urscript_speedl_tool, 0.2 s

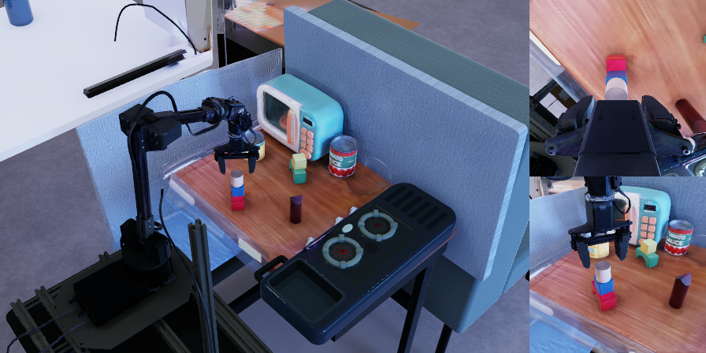R -68 944 1075, -1 100 -1, 100 1 6, 56. Camera 1058, 0 67 74, 100 1 0

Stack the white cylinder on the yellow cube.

speedl(in_tool([0.000, -0.003, 0.002, 0.00, 0.00, 0.00]), a=5)
rq_move(0)
